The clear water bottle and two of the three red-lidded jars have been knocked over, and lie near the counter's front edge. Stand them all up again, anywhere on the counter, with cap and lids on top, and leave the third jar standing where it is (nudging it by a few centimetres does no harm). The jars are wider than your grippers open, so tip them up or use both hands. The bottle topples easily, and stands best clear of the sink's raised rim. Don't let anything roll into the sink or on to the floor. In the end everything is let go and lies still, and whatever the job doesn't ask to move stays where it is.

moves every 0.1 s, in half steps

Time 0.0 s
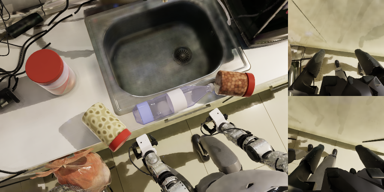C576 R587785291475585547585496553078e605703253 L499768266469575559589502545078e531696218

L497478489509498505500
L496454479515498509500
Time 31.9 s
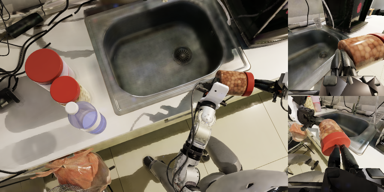C576 R601694311416536542545502589000e648683249 L569693316538527589592502460000e535686234

R475486487501494503500 L555496482499510497500
R473482486500492504500 L552496482500514496500
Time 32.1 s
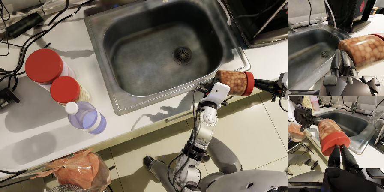C576 R601694311418537543547502588000e648683249 L569693316535527590593503463000e535686234

R465472488501488505500 L548494482500518496500
R458462492501488505500 L541494482499518495500
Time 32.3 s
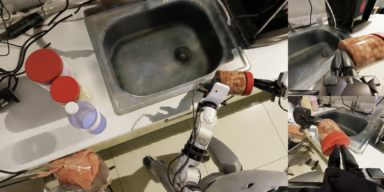C576 R601693312418538544548503588000e648682250 L568693316535527590593504463000e535686234

R446454496503486507500 L529494482499520495500
R438454495503486507500 L523494481500520493500
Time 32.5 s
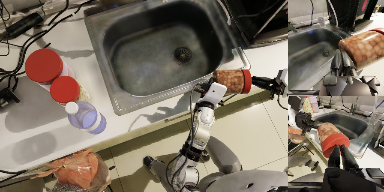C576 R597690313418537544548502588000e647681252 L565694316534528590593505464000e533686234

R431458499501486505500 L515500479501520491500
R428466497500488504500 L510502476502520489500
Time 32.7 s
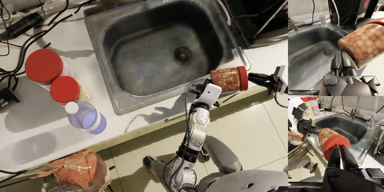C576 R592685315417534544547500588000e645680256 L562695315534529589593504463000e531686232

R426474491496488502500 L506508474502520489500
R428484485495490501500 L503508476503520490500
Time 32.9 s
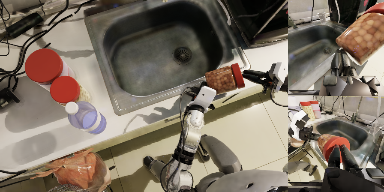C576 R586681315416532543545499589000e643680260 L559698313537530588592503460000e529687230

R431492480491490499500 L501512479505516491500
R435496476491492499500 L498516485506512494500
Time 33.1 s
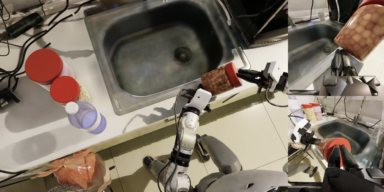C576 R581679315415531542544499590000e641679263 L557700311540529587591501458000e527688228

R439502473490494497500 L498524487505510496500
R446506473490494497500 L496526491504508498500
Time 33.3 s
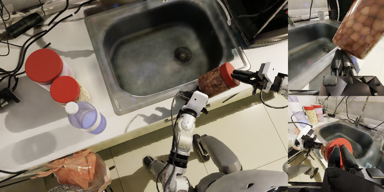C576 R576677313414531541543500590000e638680266 L555702310542528587590500457000e526689226

R462512478491494495500 L501518494504506498500
R471514483493496496500 L502516497504506498500
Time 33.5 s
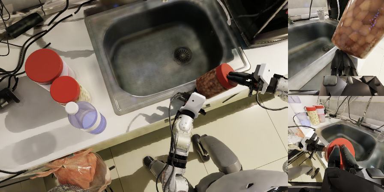C576 R573677312414531540542500591000e636680267 L555704310542527586590500456000e526689225

R473514486493498496500 L503516495
R473514486493498496500 L501518494
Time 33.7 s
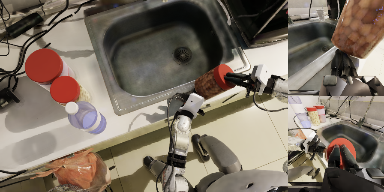C576 R570676311414531540542501591000e635681268 L554705310543526586589500455000e526689225

R480514490494498494500 L501514494
R482514492494498494500 L503514495
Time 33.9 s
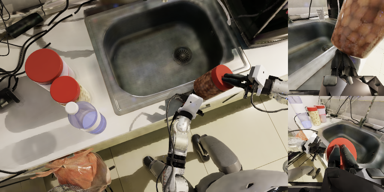C576 R569677310414532539541501591000e634681269 L554706310544526586589500455000e526690225

R484512493495498497500 L503514495
R484512493 L503516495
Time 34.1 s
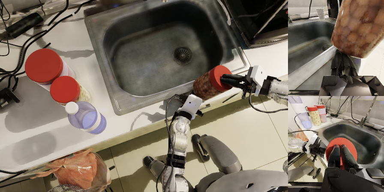C576 R567677310414532539542501591000e633681269 L553707310544525586589500455000e526690224

R484510493 L503516495
R485512491496498495500 L503518495
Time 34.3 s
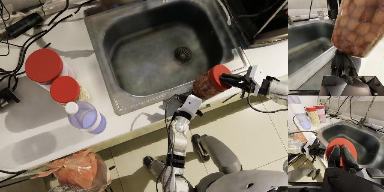C576 R567676311414532541543501590000e632681270 L553706310544524587589501454000e526690224

R487512490496496495500 L504520493
R490514489495496497500 L504520493
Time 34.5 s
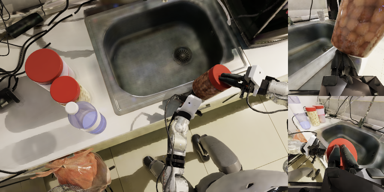C576 R566676311415532541544500590000e631682270 L553706310544523587589501454000e526690224

R491514488493494496500 L505520491493500500500
R493514489493494496500 L505520491493500500500
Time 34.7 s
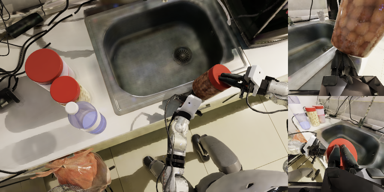C576 R566676311415532541544500590000e631682270 L553706310544523587589501455000e526690224

R493514489493494496500 L507520492493500500500
R493514489495494497500 L507520492
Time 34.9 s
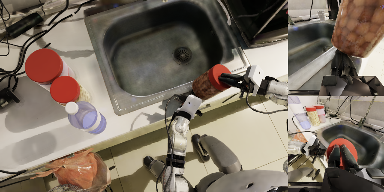C576 R566676311415532541543500590000e631681270 L553706310544524587589501455000e526690224

R494512490495496497500 L507518492
R494512490495496497500 L507518492
R498496492495496497500 L504518493
R500480493495496497500 L502518492
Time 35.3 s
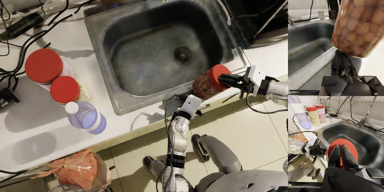C576 R566676310414534539542501591000e631681271 L553706310543524587589501455000e526690224

R509470493495496497500 L489518487
R519458500 L478516482
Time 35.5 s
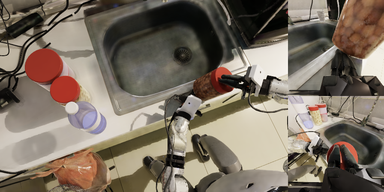C576 R567674309414536537540502591000e630679272 L553706309545523586589501454000e526690224

R536462494502502501514 L468516479
R546470485501502503505e547472479 L460516481
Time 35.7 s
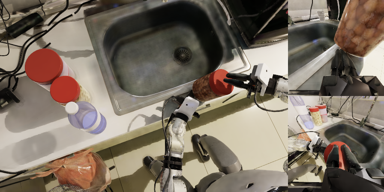C576 R570672308415537537541503591005e633676272 L550706308545524586588502453000e524690222

R552476480502502504511e560474466 L455508473
R548468477503500507509 L451502464
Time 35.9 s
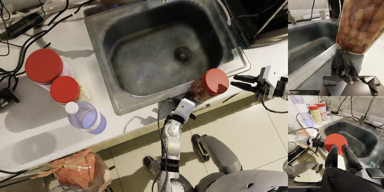C576 R574672306415538537542503591008e638675269 L547706307545524586588502453000e523690221

R544464477505498508537 L453488449496500500514
R547464479506500506531 L462472443497500498509
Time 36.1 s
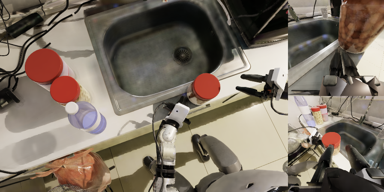C576 R579669303414537537541504591035e642674266 L541707301544527586589501454007e519689216

R533474487505502503517 L480470460500502496506
R532478489505502503535e528486472 L490462466503502495532
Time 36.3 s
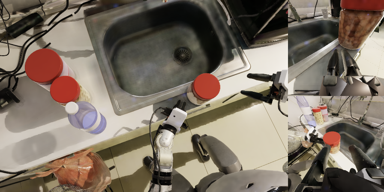C576 R582668302414536537541504591052e644673263 L539704297544527586589501454016e516689212

R532482489505502503533e528484468 L491464464502500497532
R532478489507500504519 L487464460501498498519
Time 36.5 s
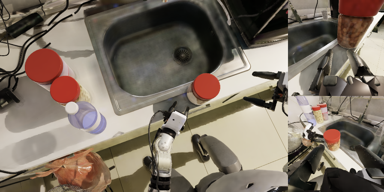C576 R585669300415537536541504591076e646672260 L538701293545527585588500453039e515688209

R517472494508500507500 L494472475
R510480503507502504500 L492476482501500498538
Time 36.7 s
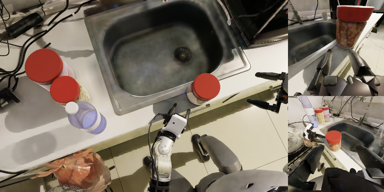C576 R586666299413535536539504592077e647672259 L538699291545526585588500453048e514687206

R507488509 L490480482501498498538
R505494508e509488493 L489482479501498498523
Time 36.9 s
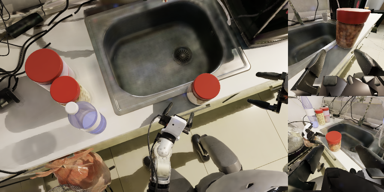C576 R587666299413535536539504592077e648672259 L538697290545526585588500453074e513687205

R507494509e509486493 L492484482501498498506
R504490509 L492486486
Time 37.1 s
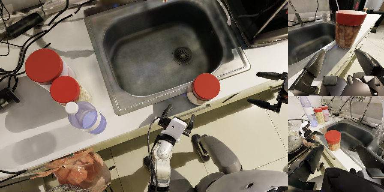C576 R587666299414535537540503592077e648671258 L537696288546526585588500453077e513686204

R501490505 L491488488
R502498504 L491488488
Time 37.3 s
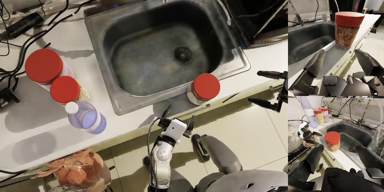C576 R587665299414534537540502591077e648671258 L537695287546526585588500453077e512686203

L489488487
L490490489
